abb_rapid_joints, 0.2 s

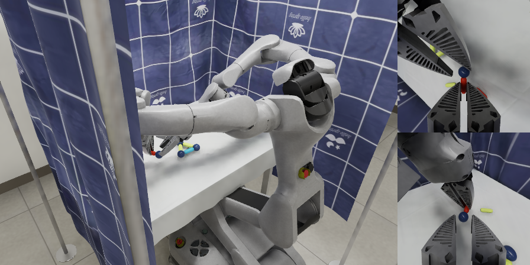R joints 26 -25 -107 -122 120 -20 -43, 432 207 88, 37 55 -75, 81 -58 -2, 47. L joints -74 75 158 -120 8 -16 -50, 473 247 74, 25 -22 -94, -51 80 -32, 16. Camera -465 763 889, 63 -53 -56, -65 -76 0
T_ROB_R: MoveAbsJ [26.5,-24.7,-106.9,-122.0,120.5,-20.3,-43.3], vmax, fine, tool0;
T_ROB_R: g_MoveTo 47.2;
T_ROB_L: MoveAbsJ [-73.5,75.0,157.7,-119.6,8.3,-15.9,-49.6], vmax, fine, tool0;
T_ROB_L: g_MoveTo 15.9;

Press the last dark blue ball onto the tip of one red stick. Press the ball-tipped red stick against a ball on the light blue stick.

T_ROB_R: MoveAbsJ [28.6,-27.6,-106.0,-121.8,126.7,-23.3,-42.6], vmax, fine, tool0;
T_ROB_R: g_MoveTo 47.9;
T_ROB_L: g_MoveTo 0.2;
